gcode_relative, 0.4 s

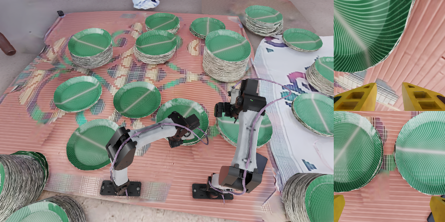R 285 -279 299, 46 1 -89, -3 -100 -2, 94. L 223 -25 129, 23 11 -97, -92 -30 -26, 27. Camera -185 -5 982, 57 2 -82, 3 -100 0

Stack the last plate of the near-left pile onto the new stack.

T1 G91 G1 X0.0 Y0.0 Z0.0 A0.0 B0.0 C0.0 S94.4
T2 G91 G1 X-3.1 Y45.4 Z0.8 A0.3 B0.1 C11.2 S28.4
